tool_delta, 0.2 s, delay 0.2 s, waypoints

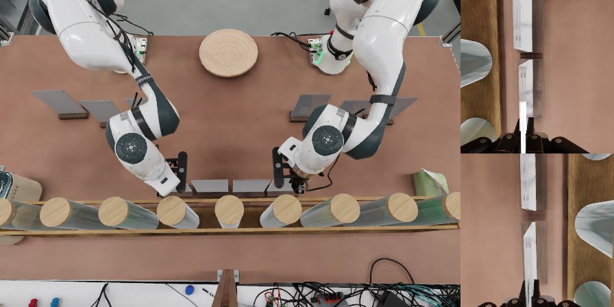R -222 867 214, 0 100 0, 2 0 -100, 7. L 220 867 224, 0 100 0, -1 0 100, 7. Camera 1046, 0 94 35, 100 0 0

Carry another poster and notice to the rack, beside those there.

R501499500500500501497 L499502499499499500496
